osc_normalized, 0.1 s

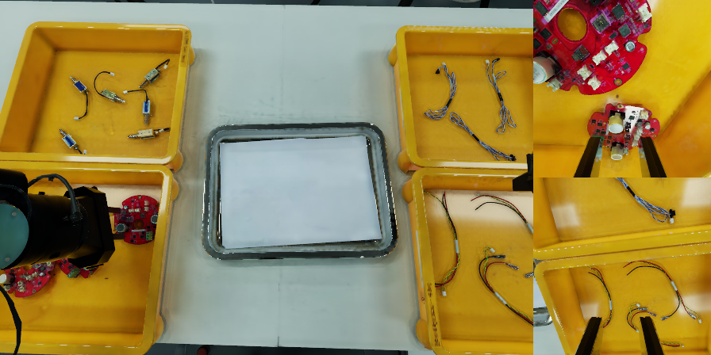R 253 -373 150, 5 5 -100, -11 -99 -5, 33. L 195 280 54, 17 -18 -97, 95 27 12, 34. Camera 125 11 589, 29 1 -96, 2 -100 -1

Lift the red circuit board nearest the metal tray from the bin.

[0.020, 0.156, 0.005, 0.024, 0.007, -0.150, -0.34, -0.002, 0.001, -0.042, 0.000, 0.000, 0.000, -0.40]
